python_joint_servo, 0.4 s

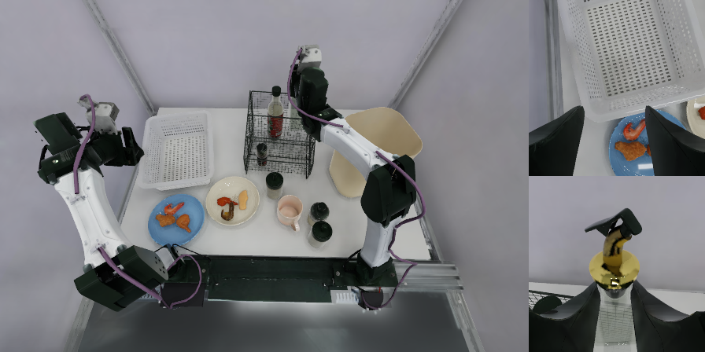R joints 29 112 99 13 25 -2, 556 -87 340, 100 5 1, 5 -100 3, 27. L joints 35 67 75 -50 32 25, 285 412 290, 83 -6 -56, -7 -100 0, 56. Camera -123 10 837, 51 2 -86, 2 -100 -1
right.servo_j([0.498, 1.954, 1.722, 0.222, 0.445, -0.027])
right.gripper.move(0.027)
left.servo_j([0.616, 1.162, 1.314, -0.877, 0.566, 0.429])
left.gripper.move(0.056)

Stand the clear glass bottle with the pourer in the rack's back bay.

right.servo_j([0.490, 1.939, 1.467, 0.551, 0.436, -0.030])
right.gripper.move(0.000)
